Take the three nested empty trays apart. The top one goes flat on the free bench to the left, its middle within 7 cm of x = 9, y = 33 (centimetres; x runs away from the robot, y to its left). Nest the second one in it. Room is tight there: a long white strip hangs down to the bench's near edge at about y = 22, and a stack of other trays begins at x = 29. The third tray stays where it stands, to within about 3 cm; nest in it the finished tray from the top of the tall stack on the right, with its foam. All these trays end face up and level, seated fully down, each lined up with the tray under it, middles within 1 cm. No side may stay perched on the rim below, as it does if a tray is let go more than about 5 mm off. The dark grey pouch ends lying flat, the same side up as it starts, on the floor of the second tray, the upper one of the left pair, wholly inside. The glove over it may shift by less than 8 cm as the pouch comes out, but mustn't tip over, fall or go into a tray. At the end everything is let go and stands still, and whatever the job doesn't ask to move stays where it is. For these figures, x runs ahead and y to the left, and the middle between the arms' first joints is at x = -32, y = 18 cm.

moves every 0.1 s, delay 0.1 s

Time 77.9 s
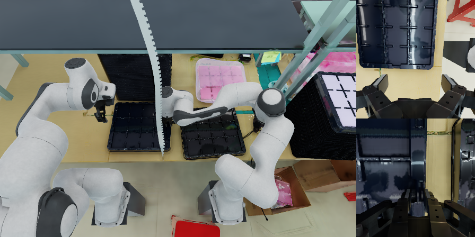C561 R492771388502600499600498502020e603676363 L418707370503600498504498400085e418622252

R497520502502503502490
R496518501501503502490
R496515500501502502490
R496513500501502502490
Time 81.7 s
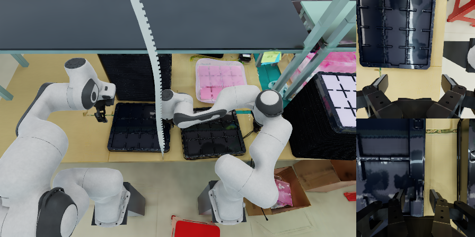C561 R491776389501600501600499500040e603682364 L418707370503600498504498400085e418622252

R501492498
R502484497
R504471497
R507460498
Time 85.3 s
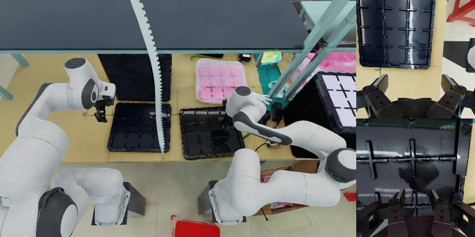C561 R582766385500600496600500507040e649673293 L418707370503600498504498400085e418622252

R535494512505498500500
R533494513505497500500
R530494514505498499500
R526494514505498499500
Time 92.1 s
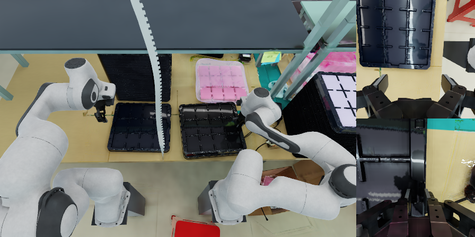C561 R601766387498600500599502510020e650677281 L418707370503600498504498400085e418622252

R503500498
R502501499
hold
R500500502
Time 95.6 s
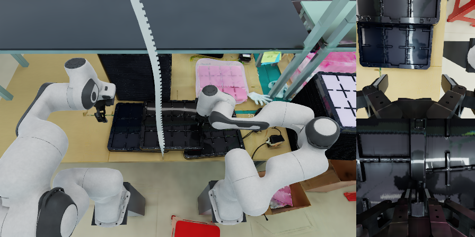C561 R538764388499600501600501502020e639675330 L418707370503600498504498400085e418622252

R462503506500503498490
R460504506500503498490
R465504506499503498490
R463504506499503498490
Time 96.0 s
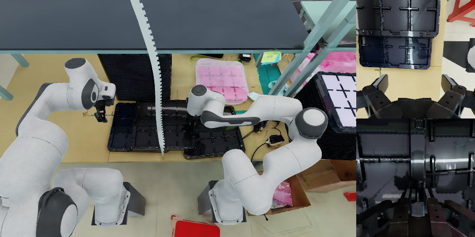C561 R526764388499600501600501503020e633675339 L418707370503600498504498400085e418622252

R461504506499504498490
R466504505500504498490
R463504505500504498490
R461504505499503498490
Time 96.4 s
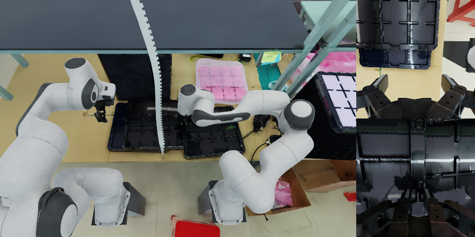C561 R514764389499600501600501503020e624675348 L418707370503600498504498400085e418622252

R466504505499503498490
R465505505499503498490
R467505505499504498490
R470506504499504498490
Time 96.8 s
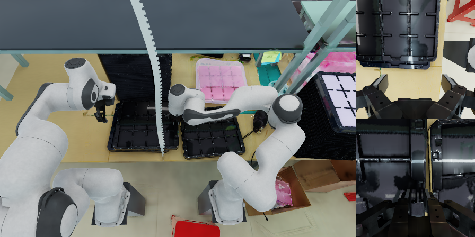C561 R502764389499600501600501503020e615675356 L418707370503600498504498400085e418622252

R477506504499504498490
R482509504499504498490
R487510504499504498490
R490512503499504498490
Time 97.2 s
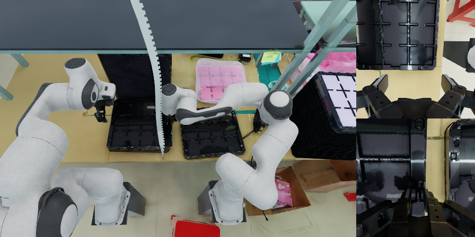C561 R493764389499600502600501503020e607676361 L418707370503600498504498400085e418622252

R492512503499504498490
R494511502499504498490
R498512502499503498490
R501514502499503498490
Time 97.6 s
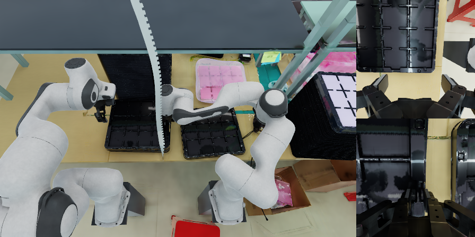C561 R490765389500600502600500503020e604676362 L418707370503600498504498400085e418622252

R503516503499503498490
R504517503499504498490
R503514503499503499490
R501511503500503499490
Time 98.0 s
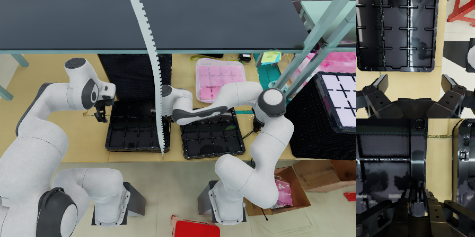C561 R490767389501600501600499502020e603676363 L418707370503600498504498400085e418622252

R500509503
R500508502
R500508503
R500508503
R500508503
R499507502
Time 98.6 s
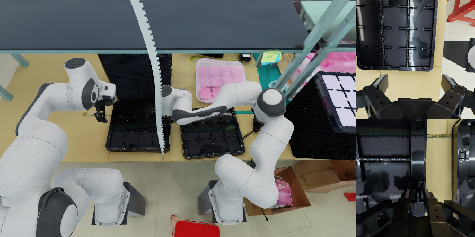C561 R490768389502600501600498501020e602677363 L418707370503600498504498400085e418622252

R498505501
R498503500
R498501499
hold
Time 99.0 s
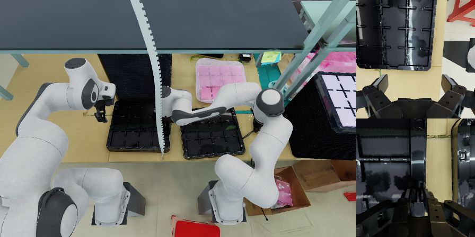C561 R490770390503600501600497500020e602678364 L418707370503600498504498400085e418622252

hold
R501498501
R501497501
R502497501
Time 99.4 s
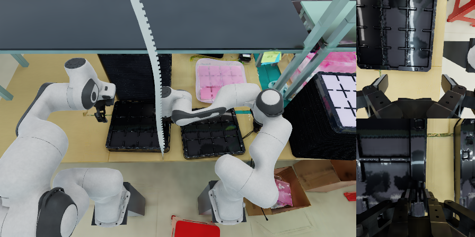C561 R490770389502600501600498500020e602680364 L418707370503600498504498400085e418622252

R502498500
R502498500
R502499500
R502500500
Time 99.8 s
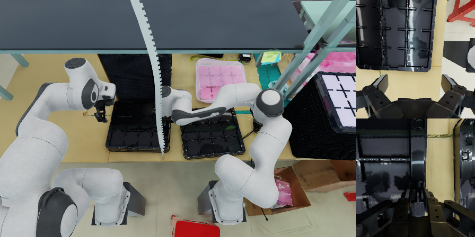C561 R490770390502600501600498500020e602680364 L418707370503600498504498400085e418622252

R502500499
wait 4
R501501498
R501503498
R500505499
R499508500
R499509501
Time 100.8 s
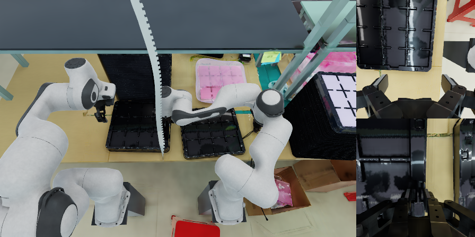C561 R490770389502600501600498500020e602680364 L418707370503600498504498400085e418622252

R498510501
R495511501
R494510501
R493511500
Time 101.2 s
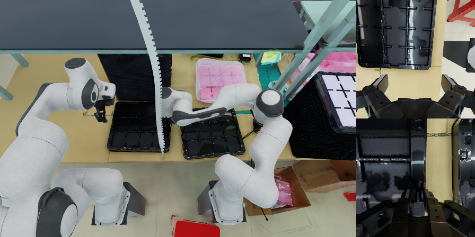C561 R491772389503600501600497500020e602680364 L418707370503600498504498400085e418622252

R493512500
R493513500
R493514500
R493515500
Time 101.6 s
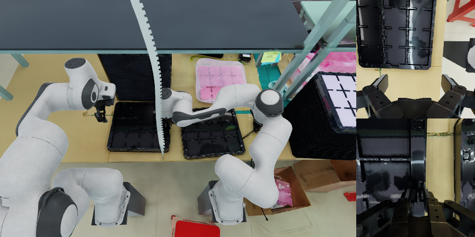C561 R491773389502600501600498500020e602680364 L418707370503600498504498400085e418622252

R494516500
R494515500
R494516500
R494517500
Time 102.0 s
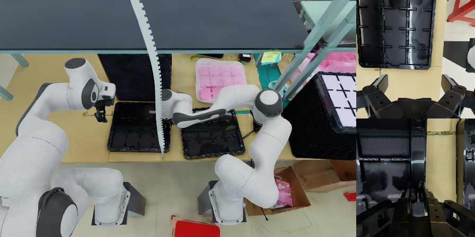C561 R491775389502600502600498500020e602681364 L418707370503600498504498400085e418622252

R500500500
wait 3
R500500500500500500521
R500500500500500500521
R500500500500500500521
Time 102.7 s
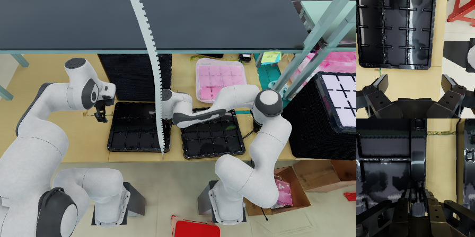C561 R491775389502600502600498500023e602681364 L418707370503600498504498400085e418622252

R500500500500500500514
hold
R501502499
R500502499
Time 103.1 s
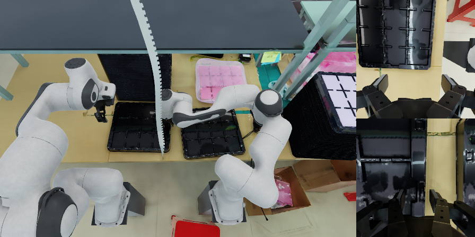C561 R491775389502600502600498500040e602681364 L418707370503600498504498400085e418622252

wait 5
R501494498
R503486496
R506473496
R508462497
R526457497
R542456496
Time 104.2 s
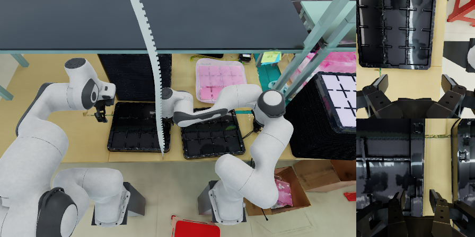C561 R492769389501600503600499500040e605680362 L418707370503600498504498400085e418622252

R553462495
R557468494
R555473492498499498500
R541481491498498497500
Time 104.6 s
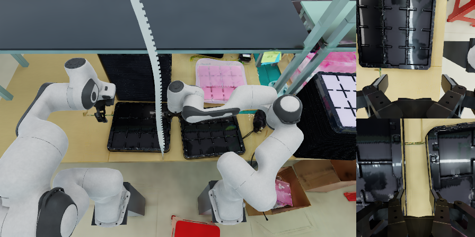C561 R506757391499600503600501498040e618677354 L418707370503600498504498400085e418622252

R537482490498498497500
R537481491499498497500
R541478491499498496500
R535481492498498497500
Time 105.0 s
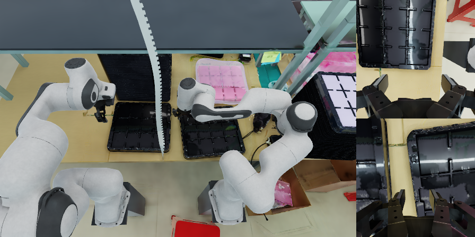C561 R517752391499600503600501498040e628676345 L418707370503600498504498400085e418622252

R538481492498498497500
R539481491498498497500
R542479491498498497500
R534482490498498497500
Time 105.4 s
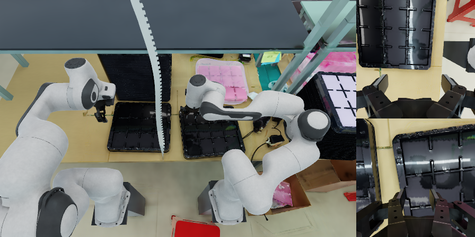C561 R527747391499600504600501498040e634675337 L418707370503600498504498400085e418622252

R534482490497498497500
R535481489497498498500
R538479489497498498500
R530483489497498498500
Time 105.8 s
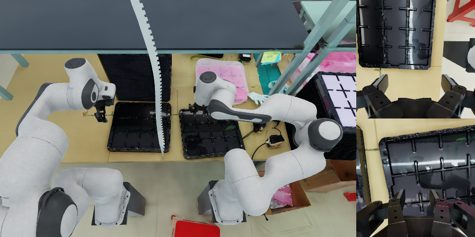C561 R538741391501600504600500498040e640673328 L418707370503600498504498400085e418622252

R532482488497498499500
R532481487496498500500
R535479487496498500500
R526482488496498501500
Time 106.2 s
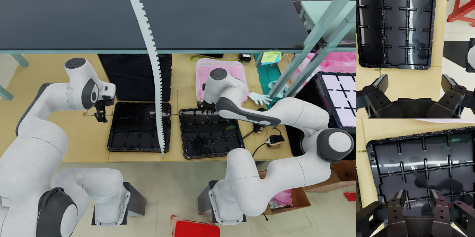C561 R549735391502600505600498497040e644672318 L418707370503600498504498400085e418622252

R527482488496498501500
R527481488496497502500
R530479487496497502500
R522482488496497503500
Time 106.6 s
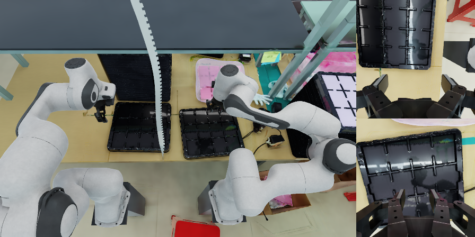C561 R561729391504600505600496497040e646671309 L418707370503600498504498400085e418622252

R524481489496498504500
R525480490496498504500
R529477491496498503500
R522481492496497503500
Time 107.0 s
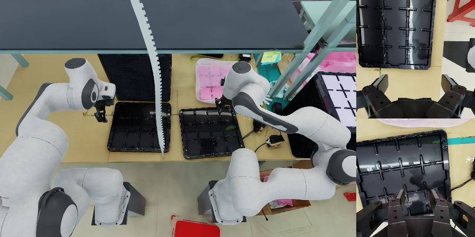C561 R573723389504600505600496496040e648672299 L418707370503600498504498400085e418622252

R523480493496497504500
R524479493496497504500e499493480
R529476493496497504500e498492479
R522480493496497503500
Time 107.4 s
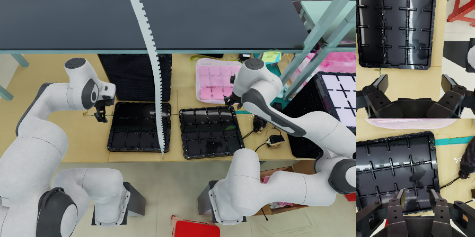C561 R581718389504600504600496496040e649673293 L418707370503600498504498400085e418622252

R524479493496498503500
R525478493496498503500
R528476494496497503500
R520479495496497504500
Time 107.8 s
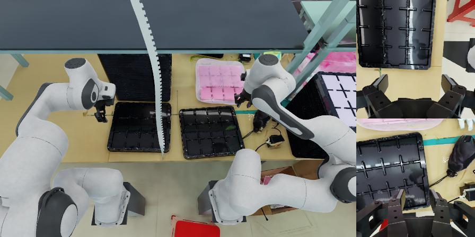C561 R592713388504600504600496495040e649672286 L418707370503600498504498400085e418622252

R521478495496497504500e496489490
R522478495497497504500e495489490
R527476495497497504500
R520479496497497503500
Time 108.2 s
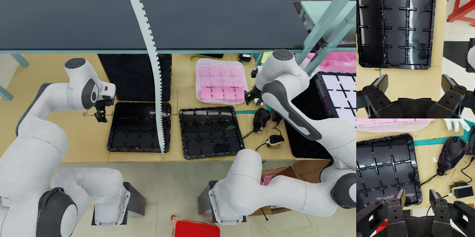C561 R603707388504600504600497495040e648672282 L418707370503600498504498400085e418622252

R522478496497497503500
R522477497497497503500
R526474497496497503500
R519478498497496503500
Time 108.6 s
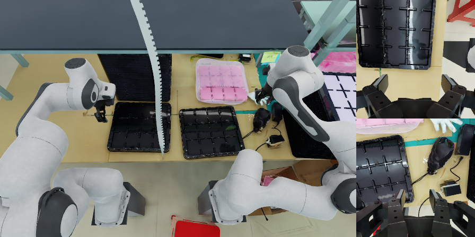C561 R615700387504600503600497494040e648671278 L418707370503600498504498400085e418622252

R521477498497496503500
R522476499497496503500
R526473498497497503500
R519476500497497503500
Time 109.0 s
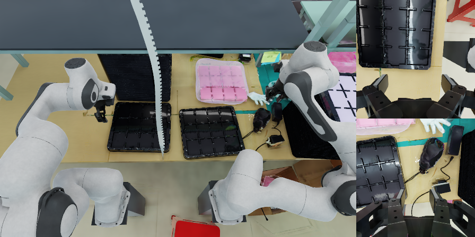C561 R624696386503600503600497494040e647671277 L418707370503600498504498400085e418622252

R522475500497497502500
R523474501497497502500
R528472501497497501500
R521475502497497501500
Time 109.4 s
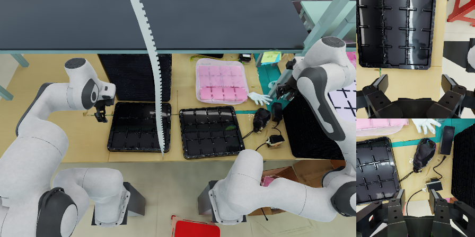C561 R634691385500600503600500493040e647671277 L418707370503600498504498400085e418622252

R525475503497497500500
R528474503497497498500
R534473504497496498500
R527476505497497497500
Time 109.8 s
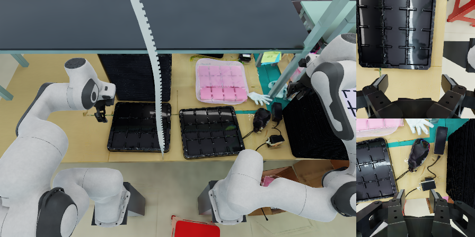C561 R645686384497600503600503493040e647670277 L418707370503600498504498400085e418622252

R531477507497497496500e490468512
R534479508497497496500
R540480508496497496500
R532482508496497496500
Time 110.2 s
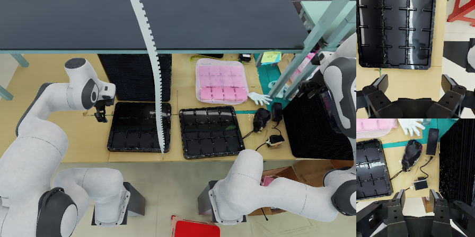C561 R654682384497600503600503493040e646668277 L418707370503600498504498400085e418622252

R534483508497497496500
R535484510497497496500
R540485511497497496500
R531485511497497497500
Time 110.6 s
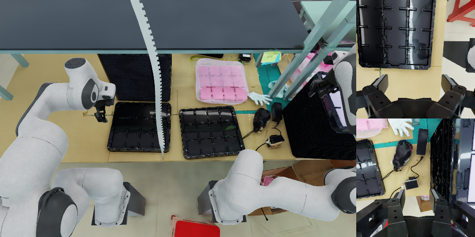C561 R666681383498600503600503493040e646666278 L418707370503600498504498400085e418622252

R529486511497497497500
R526485511497497497500
R525485511497497496500
R522485511497497496500
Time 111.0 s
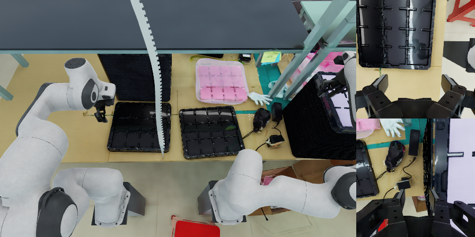C561 R678682384497600502600503493040e646665282 L418707370503600498504498400085e418622252

R518485511497497496500
R512484510497496496500
R509484510498496496500
R507484510498497496500
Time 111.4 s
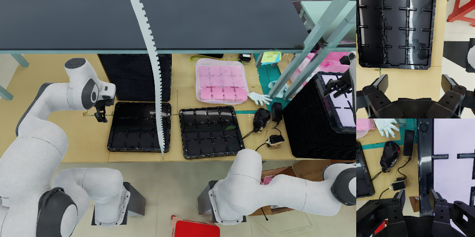C561 R683682384497600502600503493040e646665284 L418707370503600498504498400085e418622252

R507484510498497496500
R507485510498497496500
R508485510498497496500
R506484510498497496500
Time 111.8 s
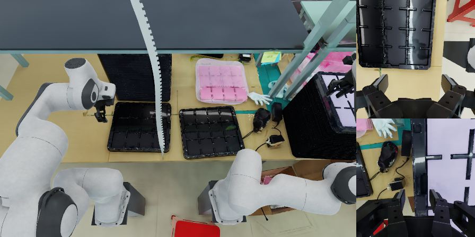C561 R686682384497600502600503493040e646664285 L418707370503600498504498400085e418622252

R503484510498497496500
R500483510498496496500
R498483510498496496500
R498483510498496496500
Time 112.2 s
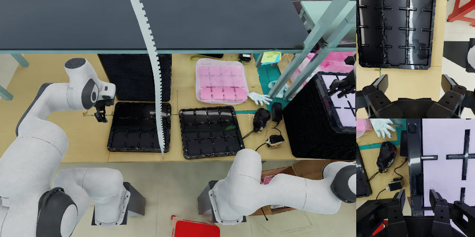C561 R688682384497600502600503493040e646664285 L418707370503600498504498400085e418622252

R498484510498497496500
R498485509498498496500
R498487507498499497500
R498491503
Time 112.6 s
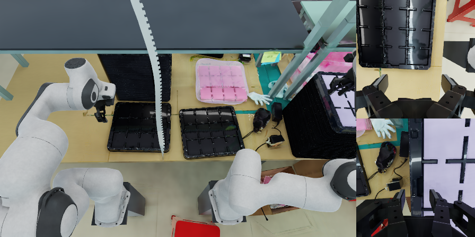C561 R687680386499600501600501495040e645662288 L418707370503600498504498400085e418622252

R499496500
R499500498
R499504497
R498505498
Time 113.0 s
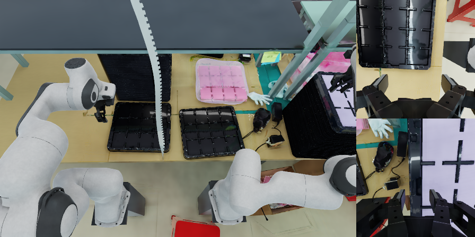C561 R688677387502600499600498495040e644659289 L418707370503600498504498400085e418622252

R497504499
R496503500
R495502500
R496502501
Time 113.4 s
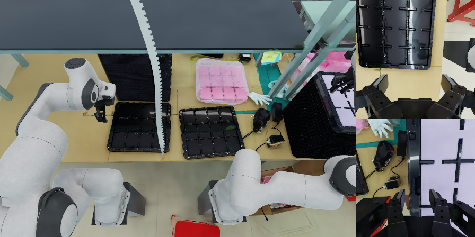C561 R688677386501600499600499495040e644659289 L418707370503600498504498400085e418622252

R497502501
R497502501
R498502501
R498501501
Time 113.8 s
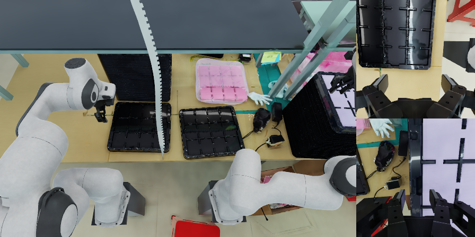C561 R688678386500600500600500495040e644659289 L418707370503600498504498400085e418622252

R498501501
hold
hold
hold
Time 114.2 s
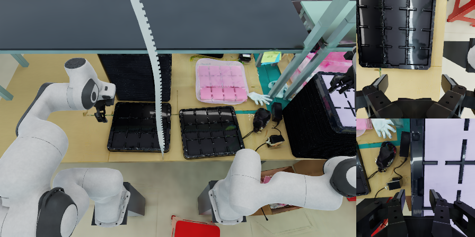C561 R687678387499600500600501496040e644660289 L418707370503600498504498400085e418622252

hold
hold
hold
hold
hold
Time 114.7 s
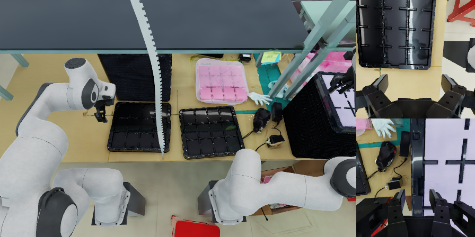C561 R687678386499600500600501496040e644660288 L418707370503600498504498400085e418622252

R501505500
R502510500
R502516500
R503521500
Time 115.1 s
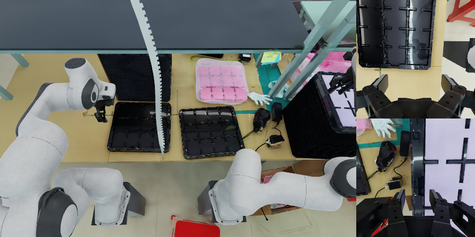C561 R687679386499600500600501495040e644660288 L418707370503600498504498400085e418622252

R504525500500499499500
R505526500
R505525500
R506523501
